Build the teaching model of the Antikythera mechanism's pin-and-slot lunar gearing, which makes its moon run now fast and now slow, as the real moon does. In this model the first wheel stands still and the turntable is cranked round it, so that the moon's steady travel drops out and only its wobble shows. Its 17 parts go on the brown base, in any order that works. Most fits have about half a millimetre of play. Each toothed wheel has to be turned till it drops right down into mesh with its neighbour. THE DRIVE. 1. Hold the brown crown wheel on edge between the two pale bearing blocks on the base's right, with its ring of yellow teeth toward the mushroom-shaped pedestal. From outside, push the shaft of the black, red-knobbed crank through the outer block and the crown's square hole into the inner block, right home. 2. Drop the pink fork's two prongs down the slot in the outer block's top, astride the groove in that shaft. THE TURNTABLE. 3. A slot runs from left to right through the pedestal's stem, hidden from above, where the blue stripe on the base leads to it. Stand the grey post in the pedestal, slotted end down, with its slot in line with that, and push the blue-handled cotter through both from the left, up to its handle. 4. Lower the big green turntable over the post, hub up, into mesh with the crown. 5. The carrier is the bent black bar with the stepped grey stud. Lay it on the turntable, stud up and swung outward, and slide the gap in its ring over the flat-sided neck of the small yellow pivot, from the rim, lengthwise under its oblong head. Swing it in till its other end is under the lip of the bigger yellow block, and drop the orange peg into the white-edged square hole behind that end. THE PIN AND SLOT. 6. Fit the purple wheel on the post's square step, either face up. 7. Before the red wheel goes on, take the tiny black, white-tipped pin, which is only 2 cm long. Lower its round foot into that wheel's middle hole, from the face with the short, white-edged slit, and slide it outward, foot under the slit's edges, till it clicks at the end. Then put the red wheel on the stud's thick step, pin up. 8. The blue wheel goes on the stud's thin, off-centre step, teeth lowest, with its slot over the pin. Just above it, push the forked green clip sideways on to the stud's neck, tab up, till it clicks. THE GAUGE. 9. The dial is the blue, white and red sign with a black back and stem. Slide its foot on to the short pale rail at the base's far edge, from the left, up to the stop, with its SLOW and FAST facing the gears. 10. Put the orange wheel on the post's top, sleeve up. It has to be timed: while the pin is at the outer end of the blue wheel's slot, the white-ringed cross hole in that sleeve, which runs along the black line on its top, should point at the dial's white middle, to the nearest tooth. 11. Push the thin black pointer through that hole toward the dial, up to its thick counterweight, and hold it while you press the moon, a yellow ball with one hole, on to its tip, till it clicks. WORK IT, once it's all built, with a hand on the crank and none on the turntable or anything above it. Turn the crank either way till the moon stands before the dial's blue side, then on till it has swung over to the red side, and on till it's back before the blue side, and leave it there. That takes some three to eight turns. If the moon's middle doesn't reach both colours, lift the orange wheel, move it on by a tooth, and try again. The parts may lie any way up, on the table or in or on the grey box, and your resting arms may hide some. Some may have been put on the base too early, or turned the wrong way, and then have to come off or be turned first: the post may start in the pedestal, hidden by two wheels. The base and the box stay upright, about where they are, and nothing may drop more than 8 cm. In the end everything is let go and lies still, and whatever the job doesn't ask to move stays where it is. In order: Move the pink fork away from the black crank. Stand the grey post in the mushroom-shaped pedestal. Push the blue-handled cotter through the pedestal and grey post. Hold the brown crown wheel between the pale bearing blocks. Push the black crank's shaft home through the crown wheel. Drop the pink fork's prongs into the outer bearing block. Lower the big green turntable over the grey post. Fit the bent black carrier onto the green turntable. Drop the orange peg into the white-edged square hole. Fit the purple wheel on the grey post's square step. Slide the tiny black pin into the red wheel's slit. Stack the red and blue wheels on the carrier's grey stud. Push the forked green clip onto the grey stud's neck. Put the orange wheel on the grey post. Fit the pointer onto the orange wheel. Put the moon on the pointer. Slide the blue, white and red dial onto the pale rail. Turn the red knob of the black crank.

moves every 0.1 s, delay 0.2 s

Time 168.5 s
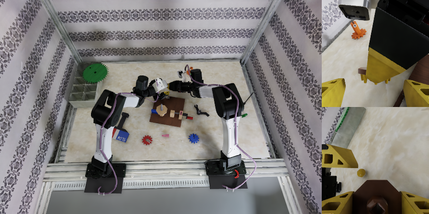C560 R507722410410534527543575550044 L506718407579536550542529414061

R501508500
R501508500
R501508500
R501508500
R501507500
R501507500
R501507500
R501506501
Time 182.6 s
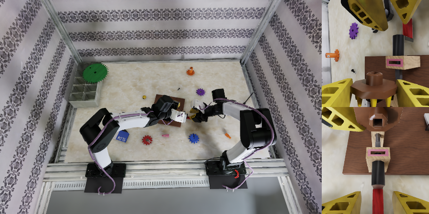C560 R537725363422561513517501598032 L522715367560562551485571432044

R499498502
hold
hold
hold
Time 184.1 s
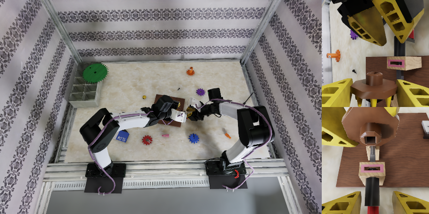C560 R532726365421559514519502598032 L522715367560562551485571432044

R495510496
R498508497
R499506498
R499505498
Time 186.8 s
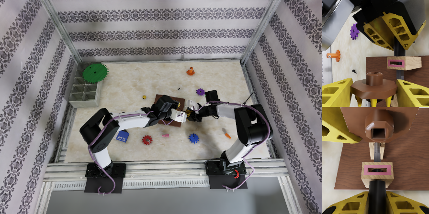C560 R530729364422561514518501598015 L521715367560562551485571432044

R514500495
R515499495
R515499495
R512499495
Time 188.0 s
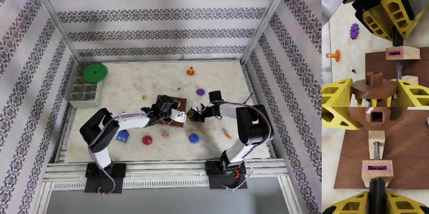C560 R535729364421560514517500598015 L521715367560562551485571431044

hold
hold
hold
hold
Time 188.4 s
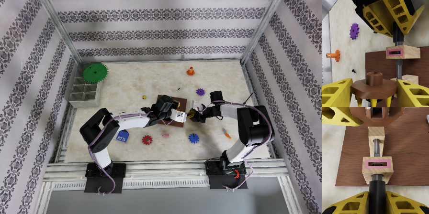C560 R535729363421560514518501598015 L521715367560562551485571431044

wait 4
R499501500502499500490
R500502500503499499490
R501501501502499500490
R502500502500499500490
R502501502501499500490
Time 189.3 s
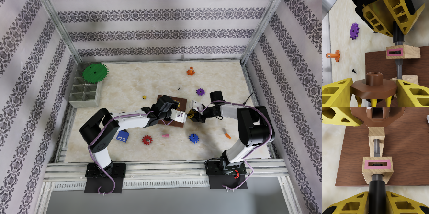C560 R535729363422560515518500598015 L521715367560562551485571431044

R502501501503499500490
R502502500504499499490
R502502500507498499490
R502501500505498499490
R502501501503498500490
R502501501501499501490
R503501501500499501490
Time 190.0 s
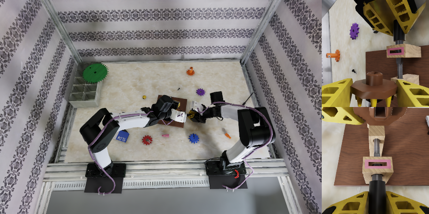C560 R536729363422561516518498598015 L521715367560562551485571431044

R503501501
R503501501
R503501501
R503501501
R502501501
hold
R498500502
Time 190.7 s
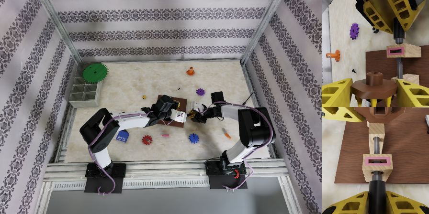C560 R537729363422560516518498598015 L521715367560562551485571431044

R498500502
R498500502
R498500502
R498500502
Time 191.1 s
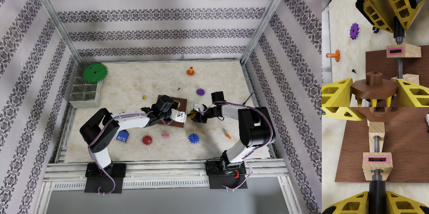C560 R537729363422560515518498598016 L521715367560562551485571431044

R499500502
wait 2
R500500501
R501501501
R502501500
R502501499498500501490
R503501499499500500490
R504501500501500500490
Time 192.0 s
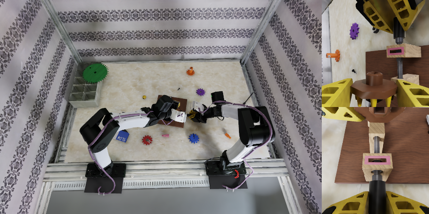C560 R537729363421560515517499598016 L521715367560562551485571431044

R505501500504501498490
R506501500506501498490
R506501499504501499490
R506501498503501499490
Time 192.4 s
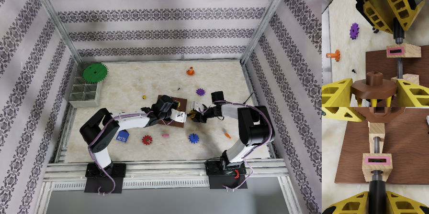C560 R537729363421559514517498599016 L521715367560562551485571431044

R507501497501501499490
R508501497499501499490
R509501497
R509501497501501499490
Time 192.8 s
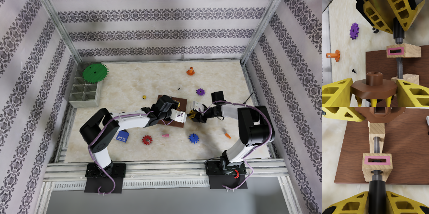C560 R537729363421559515516498599016 L521715367560562551485571431044

R508501497
R507501497
R507501497
R507501497
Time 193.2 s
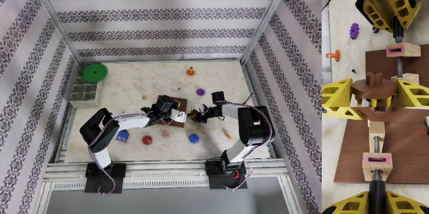C560 R537729363421559515516497599016 L521715367560562551485571431044

R506501497
R505501497
R504501497
R503501497
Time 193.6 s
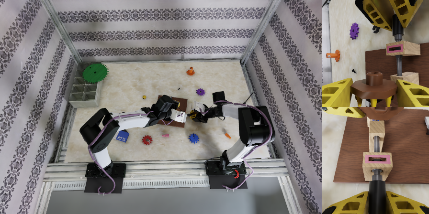C560 R538729363421559515516496599016 L521715367560562551485571431044

R502501498
R501501498
hold
hold
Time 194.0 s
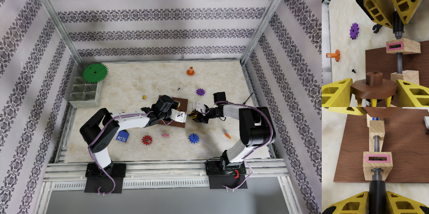C560 R539729363421559516516495599015 L521715367560562551485571431044

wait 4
R501501499498499500490
R503500498498498501490
R505500499
R506500500
R501499502500497501490
R498499503502496501490
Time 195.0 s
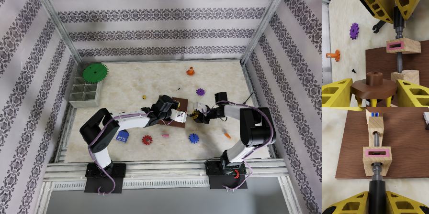C560 R542729362421560516519500598016 L521715367560562551485571431044

R496499503503496501490
R495499503503496501490
R495499504503496501490
R495499504503496501490
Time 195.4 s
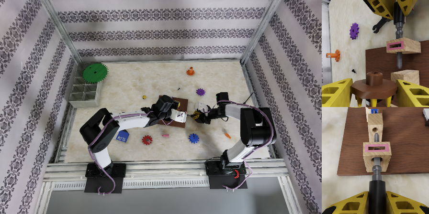C560 R542729362421560515519500598016 L521715367560562551485571431044

R495499503503496501490
R496499503503497501490
R497499503502498501490
R498499503
R498499503
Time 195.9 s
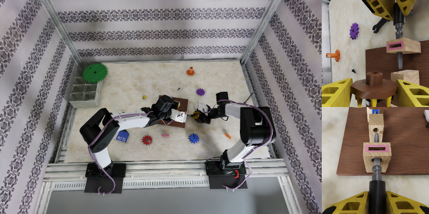C560 R542729362421560514517499599016 L521715367560562551485571431044

R499499503
R499499503
R499499502
R499499502
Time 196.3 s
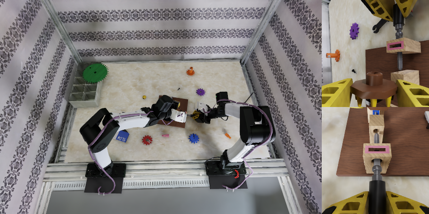C560 R541729362420559514516499599016 L521715367560562551485571431044

R499499502
R499499502
R499499502
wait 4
R503500499501500500490 L504501500500498500490
R506499498501499500490 L508501499499497500490
R510499497 L511502498499497500490
R513499497 L515503497
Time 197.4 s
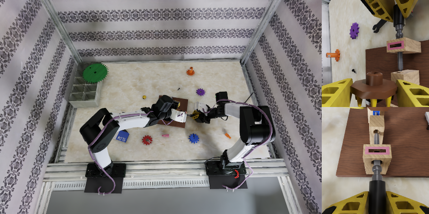C560 R541729362420559514516498599016 L521715367559562552486571431044

R514499495 L516499499
R514499495 L517495501501498498490
R513500495 L516493501
R512499496 L513493501
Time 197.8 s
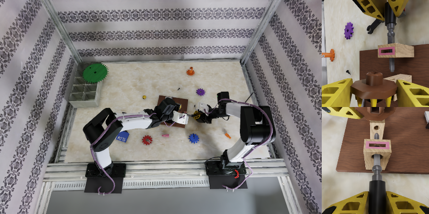C560 R544730362421560514515496599016 L524718365557564551486569429044

R512498496499501501490 L510493502
R511498496 L509491504
R509498496 L509491504
R506498497 L509491503
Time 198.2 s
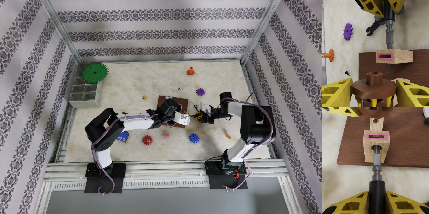C560 R547730362421560514515496599016 L525719365557564552486569429044

R505498497 L509491503
R504499497 L508492503
R504498497 L506496501
R503498498 L503499500
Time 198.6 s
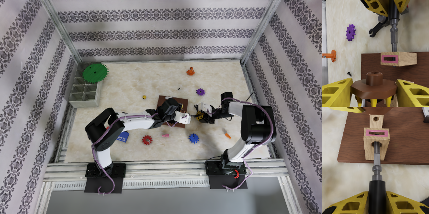C560 R548730362421560514515496599016 L527717366558562553488570430044

R501499498
hold
hold
hold
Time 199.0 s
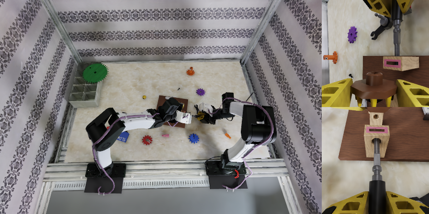C560 R548730361421560514515497599016 L527717366558562553487570430044

R499499499 L500502501
R498499498499501500490 L499505502501501499490
R498499498 L500508502
R498499499 L500509502
R498499498 L499508502
R498499499 L497510501
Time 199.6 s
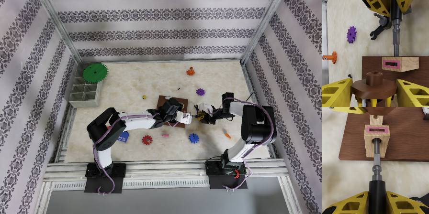C560 R548730361421560514516497599016 L528718366558562553488571430044

R498499499 L496511500501500501490
L495513499
L494513498
L494511498
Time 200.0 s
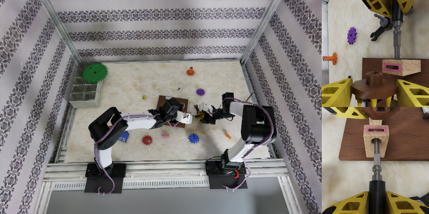C560 R548730361421560514517499599016 L528719366558562553488571431044

L495509498
L495509498
L494509498
L494509498
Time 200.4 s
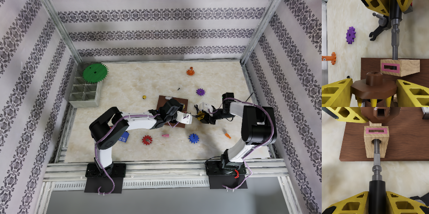C560 R548729361421560514517499598016 L528720366558562553488571431044

L495508498
L497504499
hold
hold
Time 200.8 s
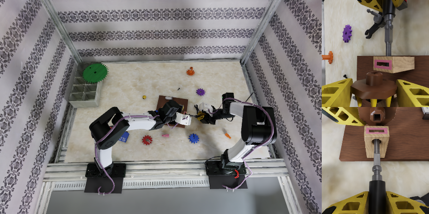C560 R548729361421560515517498599016 L527722366558563553487570430044

hold
hold
hold
L499502500499501500490
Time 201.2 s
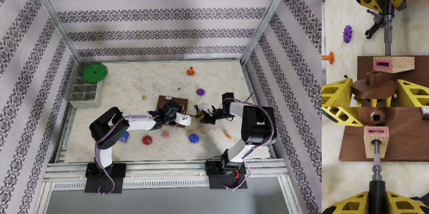C560 R548729361421560515517498599016 L527722366558562553487571431044

L499503500
L500504500
L500504500
L501504500
L501505499
L501505500
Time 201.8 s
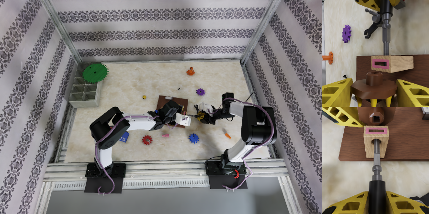C560 R548729361421560515517498599016 L527723366558562553486571431044

L500505500
L501506500
L501507500
L501509500
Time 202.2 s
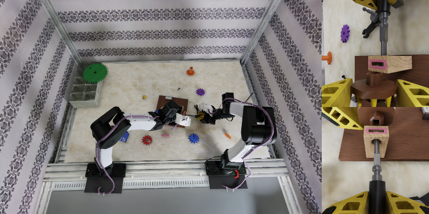C560 R548729361421560515517498599016 L527724366558562553486571431044

L500510499
L500509499
L501505500
L501502500
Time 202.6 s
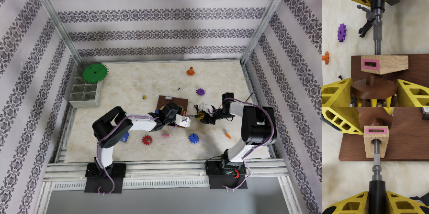C560 R548729361421560515517498599016 L527727365558563553486571431044

hold
hold
hold
hold
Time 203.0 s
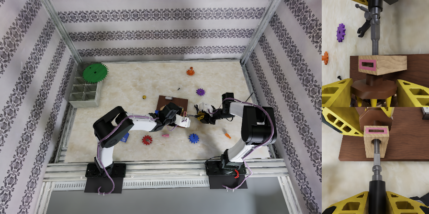C560 R548729361421560515517498599016 L527727365558562553486571431044

R500499500 L500502500
R499499500500499500490 L499502501498500499490
R498499500 L499502500
R497499500
R497499500
R497500500
R497499501
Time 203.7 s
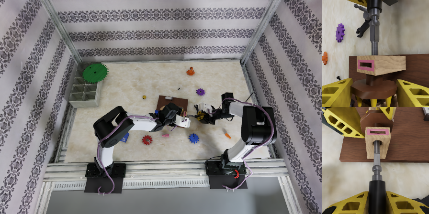C560 R548729361421560514516498599016 L527728365558563552486571431044

R497499501
R497500501
R497501501
R497501501
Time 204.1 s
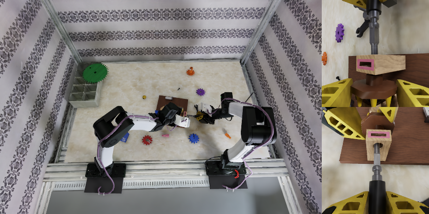C560 R547729361422560514515497599016 L527728365558563552486570430044

R496501500
R496500500
R496500500
R497500500
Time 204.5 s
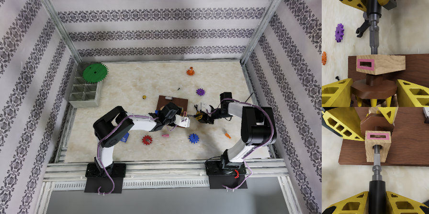C560 R546729361422560514515496599016 L527728365559563551487570430044

R498500500
hold
hold
hold
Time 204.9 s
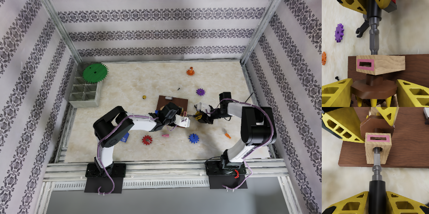C560 R545729361422560514515497599016 L527728365559563551487570430044

R499499501 L501499501
R499499502 L502498500501500500490
R497499503 L502498500
R494499503499501500490 L502498500
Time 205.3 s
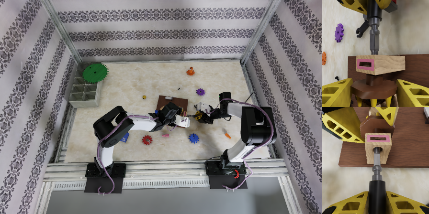C560 R545729361421560514516498599016 L527728365559563551487570430044

R492499504 L502498500
R492500504 L502498500
R492500503 L502498501
R492500502501500500490 L502498500
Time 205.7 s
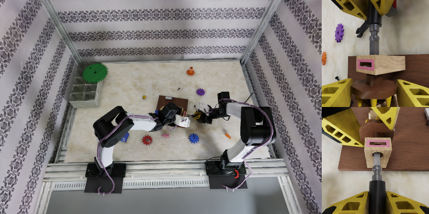C560 R543729362421560514516499599016 L527728365559563551487570430044

R494500501 L502499500
R497500500 L502499500
hold
hold
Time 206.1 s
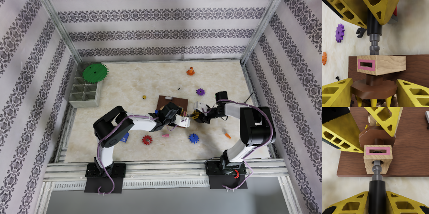C560 R541729362422560514516498599016 L527727365559562552487570430044

hold
hold
hold
hold
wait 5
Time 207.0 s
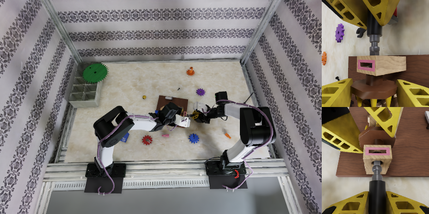C560 R541729362422561515516498599016 L527728366559562552487570430044

R499499500 L500498501
R499499501500499501490 L500497500
R498499501 L500497500
R498498502 L500498500
R497498502 L500498500
R497498502 L500498500
R496498502498500501490 L500498500
R496498502497500502490 L499498500
R496498502498500501490 L499498500
R497499503500499501490 L500498500
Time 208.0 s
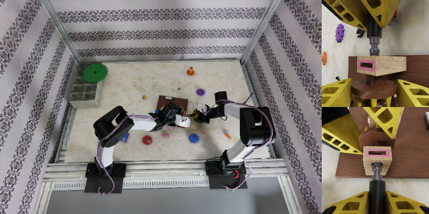C560 R541729362422561514517498599016 L527728366559563552487570430044

R496499503502499501490 L500497500
R496499502504499500490 L500498500
R496499501 L500498500
R496499500501500501490 L500498500
